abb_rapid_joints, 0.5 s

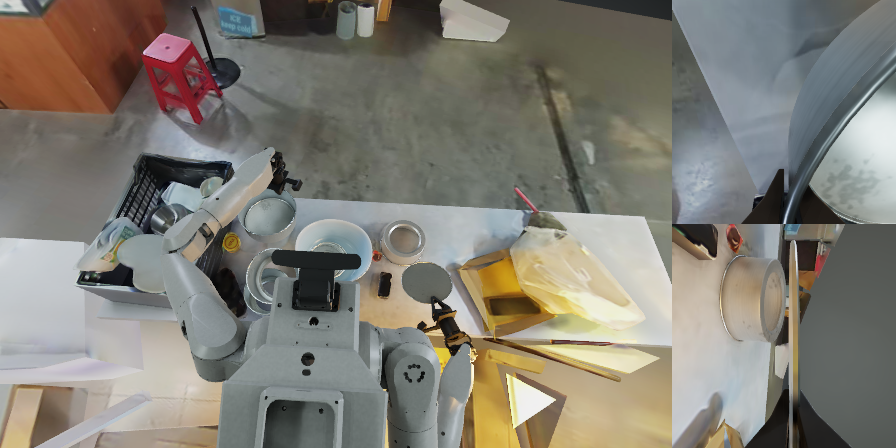R joints 52 -7 -34 124 69 42 1, 273 -395 188, 91 32 -26, 24 9 97, 3. L joints 62 38 -68 -72 -21 15 89, 687 223 209, -5 1 -100, -96 26 5, 4. Camera -128 -48 1467, 47 2 -88, 5 -100 1
T_ROB_R: MoveAbsJ [52.0,-6.5,-33.7,123.5,69.0,42.2,0.8], vmax, fine, tool0;
T_ROB_R: g_MoveTo 3.2;
T_ROB_L: MoveAbsJ [61.6,37.8,-67.9,-71.8,-21.4,15.3,88.8], vmax, fine, tool0;
T_ROB_L: g_MoveTo 3.9;

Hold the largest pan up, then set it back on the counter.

T_ROB_R: MoveAbsJ [51.4,-7.7,-32.9,124.6,67.7,41.5,3.4], vmax, fine, tool0;
T_ROB_R: g_MoveTo 0.0;
T_ROB_L: MoveAbsJ [62.4,38.3,-67.6,-72.1,-21.3,16.0,88.7], vmax, fine, tool0;
T_ROB_L: g_MoveTo 0.0;
